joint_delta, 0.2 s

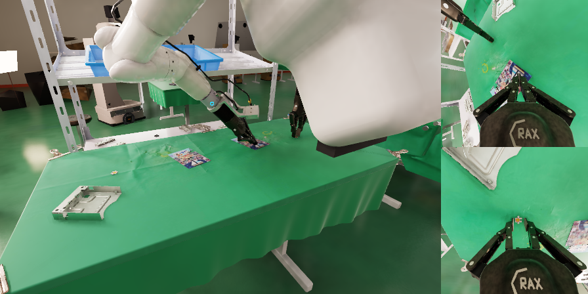R joints 106 -36 -86 75 -94 -77 -77, 355 -386 16, 0 1 -100, -11 99 1, 28. L joints -90 72 81 -72 83 49 10, 350 -148 21, -2 -70 -71, -70 52 -49, 0. Camera -345 385 381, 81 -43 -40, -47 -88 0

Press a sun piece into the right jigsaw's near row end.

R497497498497496502502494
